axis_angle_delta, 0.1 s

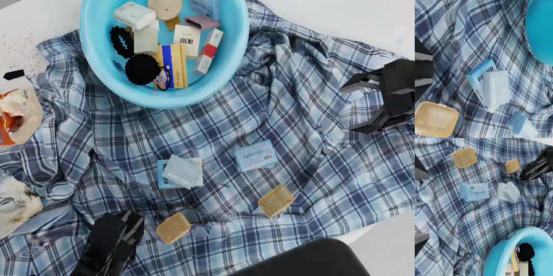R 299 -289 143, 13 69 -71, 98 -18 0, 65. L 246 158 34, 45 -51 -73, -75 -67 0, 22. Camera 153 36 1093, 19 -7 -98, -33 -94 0

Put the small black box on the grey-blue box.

right position: 0.0 0.0 0.0; gripper: 6.5
left position: 0.0 0.0 0.1; rotation: -0.75 -0.63 0.22 0.2; gripper: 0.0
